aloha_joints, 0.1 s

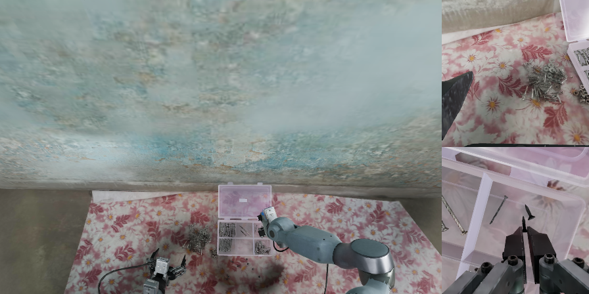R joints -6 56 -79 72 99 -25 23, 468 -166 18, 24 10 -97, 38 -93 0, 6. L joints 114 -73 -29 -123 -11 14 -2, 310 204 226, 82 -14 -56, -16 -99 0, 101. Camera 73 21 1469, 49 2 -87, 6 -100 1
[1.987, -1.272, -0.499, -2.142, -0.190, 0.236, -0.036, 1.00, -0.113, 0.985, -1.386, 1.250, 1.733, -0.431, 0.403, 0.06]

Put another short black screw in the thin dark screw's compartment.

[1.987, -1.272, -0.499, -2.142, -0.190, 0.236, -0.036, 1.00, -0.113, 0.986, -1.386, 1.250, 1.733, -0.430, 0.403, 0.21]
